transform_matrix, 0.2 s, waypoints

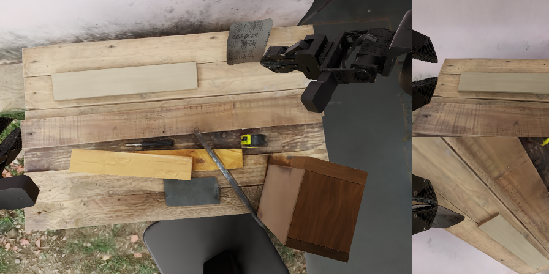R 445 -460 102, 51 41 -76, 71 29 63, 2. L 567 115 206, 64 -29 -71, -65 29 -70, 24. Camera 305 -210 758, 7 -4 -100, -50 -87 0
right matrix: -0.483 0.715 0.506 0.445 0.864 0.294 0.409 -0.460 0.144 0.635 -0.759 0.102; gripper: 0.002
left matrix: -0.407 -0.650 0.642 0.567 -0.914 0.288 -0.287 0.115 0.001 -0.703 -0.711 0.206; gripper: 0.024

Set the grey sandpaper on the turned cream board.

right matrix: -0.483 0.707 0.517 0.448 0.865 0.293 0.408 -0.462 0.137 0.644 -0.753 0.112; gripper: 0.000
left matrix: -0.406 -0.651 0.641 0.567 -0.914 0.289 -0.286 0.115 0.001 -0.702 -0.712 0.206
